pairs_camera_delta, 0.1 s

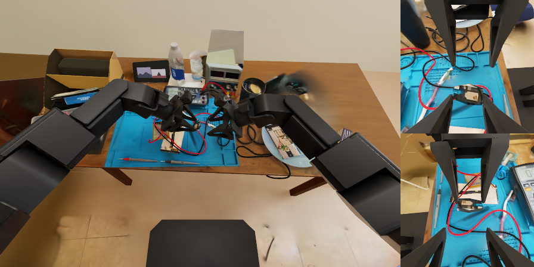R 36 -23 565, -79 25 55, 9 -85 51, 52. L -25 -31 574, 77 36 53, -7 87 -50, 38. Base. Camera 600, 1 -50 -87

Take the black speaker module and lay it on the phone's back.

R: position x=-1 y=+0 z=+1 grip=-1 | L: position x=+10 y=+1 z=-3 rotation rx=+0.2 ry=+2.1 rz=+1.0 grip=-7 | base forward=+0 left=+0 turn_left=+0.0
